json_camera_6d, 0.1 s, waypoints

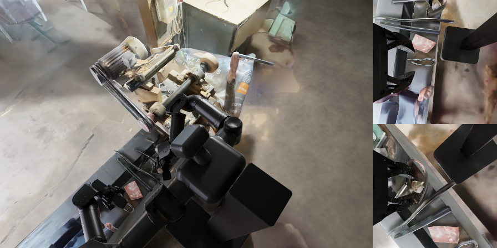R -170 291 1489, -18 45 87, -96 12 -26, 46. L -390 441 1303, 8 53 85, -53 74 -41, 61. Camera 1467, 0 -50 -87
{"right": {"position": [-0.170, 0.291, 1.489], "rotation": [0.224, 0.883, -0.413, -0.957, 0.120, -0.263], "gripper": 0.046}, "left": {"position": [-0.390, 0.441, 1.303], "rotation": [0.843, 0.418, -0.338, -0.532, 0.739, -0.414], "gripper": 0.061}}

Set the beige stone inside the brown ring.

{"right": {"position": [-0.170, 0.290, 1.490], "rotation": [0.227, 0.881, -0.415, -0.956, 0.120, -0.268], "gripper": 0.046}, "left": {"position": [-0.390, 0.440, 1.303], "rotation": [0.843, 0.417, -0.341, -0.533, 0.734, -0.421], "gripper": 0.062}}
